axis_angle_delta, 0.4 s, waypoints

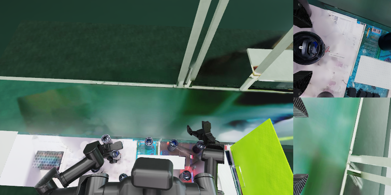R 477 -336 206, 79 22 -58, 29 -96 2, 105. L 265 247 124, 6 -25 -97, -97 -26 0, 86. Camera -4 28 1489, 48 -1 -88, 1 -100 1

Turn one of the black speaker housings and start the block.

left position: 0.1 0.0 0.1; rotation: -0.17 -0.98 0.11 0.1; gripper: 5.2
